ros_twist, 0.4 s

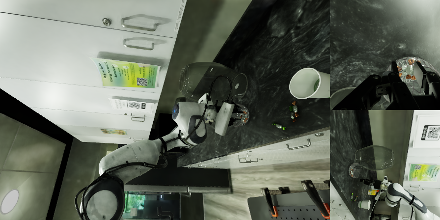R 529 -1 89, 15 18 -97, -62 78 5, 31. Camera 131 -597 552, 54 83 -13, 0 -16 -99

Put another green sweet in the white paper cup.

twist: {linear: {x: -0.074, y: -0.090, z: -0.014}, angular: {x: 0.12, y: -0.12, z: 0.01}}
gripper: {position: 0.032}
